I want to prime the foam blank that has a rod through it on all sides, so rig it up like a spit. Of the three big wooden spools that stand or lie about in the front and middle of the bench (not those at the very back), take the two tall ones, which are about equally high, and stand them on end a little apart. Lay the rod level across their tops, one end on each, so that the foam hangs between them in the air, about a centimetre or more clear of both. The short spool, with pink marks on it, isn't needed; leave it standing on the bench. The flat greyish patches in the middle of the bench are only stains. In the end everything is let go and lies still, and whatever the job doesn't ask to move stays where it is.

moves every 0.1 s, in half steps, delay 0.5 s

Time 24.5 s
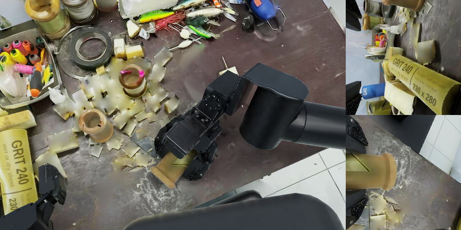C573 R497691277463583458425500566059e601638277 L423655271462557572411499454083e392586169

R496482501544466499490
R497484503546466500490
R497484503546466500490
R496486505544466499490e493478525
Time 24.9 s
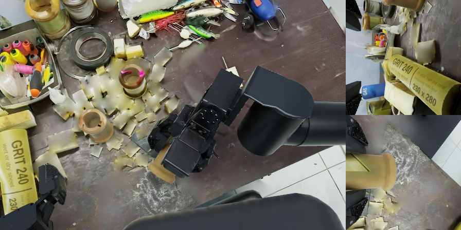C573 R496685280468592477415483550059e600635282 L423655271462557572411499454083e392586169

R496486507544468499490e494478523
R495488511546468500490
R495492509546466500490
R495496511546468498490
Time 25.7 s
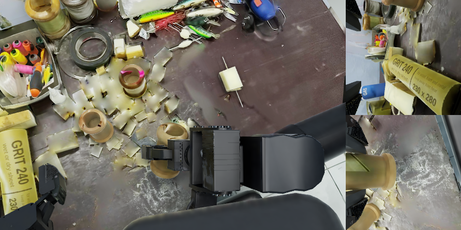C573 R494679285467591526406469489059e597629290 L424655271462557572411499454083e392586169

R498508516544468498490
R495510517544470498490
R497514520542472497490
R495520519523484498490
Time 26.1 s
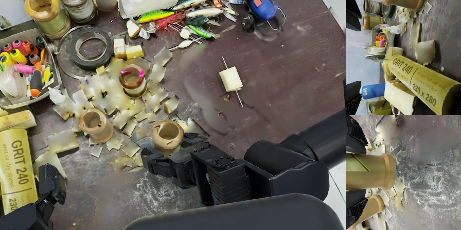C573 R492677289458578546412478459059e599628290 L424655271462557572411499454083e392586169

R498524522507496498490e504504495
R496510515
R497502510
R499498504
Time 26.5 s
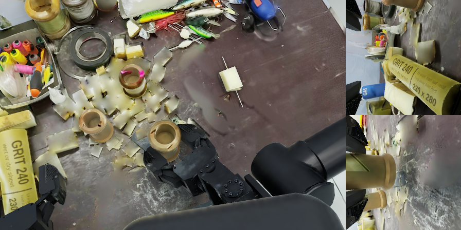C573 R490678292445558559426498433059e602626290 L424655271462557572411499454083e392586169

R499498504
hold
hold
hold
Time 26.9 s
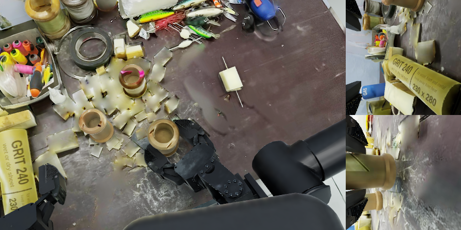C573 R490681295444558560427500432059e603626289 L424655271462557572411499454083e392586169

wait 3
R500510500
R500520500
R501526498
R501526496
R501520496
R501512496
R499506496498500499525
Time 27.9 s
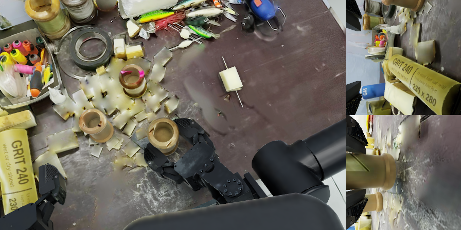C573 R490682296444557561427501432059e603626289 L424655271462557572411499454083e392586169

R499504496500500500525
R501504496500500500522
R503504497498500499513
R503504497498500499505
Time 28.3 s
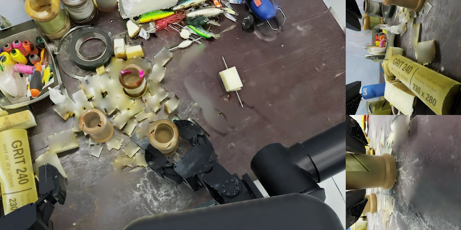C573 R490686296444557561427501432059e603628288 L424655271462557572411499454083e392586169

R502504499
hold
hold
hold
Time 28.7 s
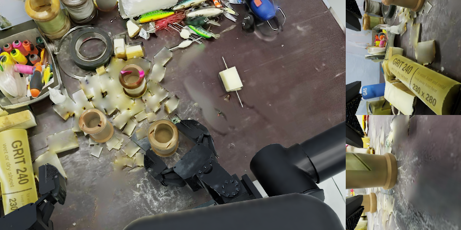C573 R489686295444557561427500432082e603628288 L424655271462557572411499454083e392586169

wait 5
R515482483
R530464467
R550444439493504496500
R565432420484510491500
R577438453474514489500
R585450494470518488500
R575474566475522487500e563418498
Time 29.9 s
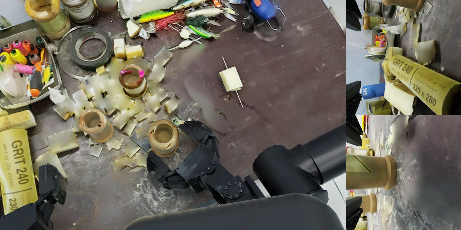C573 R492685294445557561426501432083e605627287 L424655271462557572411499454083e392586169

R560498601475522487500e549416501
R556506631479524486500
R555508633479524486500
R557510634478524484500
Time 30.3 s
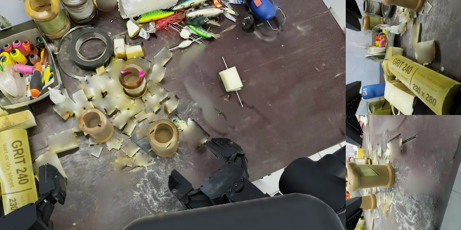C573 R510674284458572555419498441083e613619286 L424655271462557572411499454083e392586169

R559512632478524484500
R553508624481522487500
R549510609481520487500
R531506575488512492500
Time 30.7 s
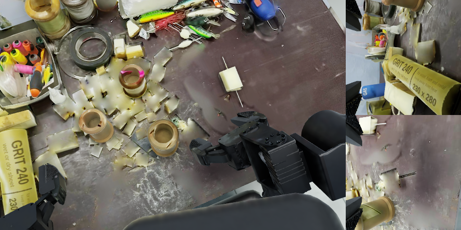C573 R522678302474587541411495455083e621604287 L424655271462557572411499454083e392586169

R517500550495508495500
R505498520e493510504
R498496508e496510501
hold
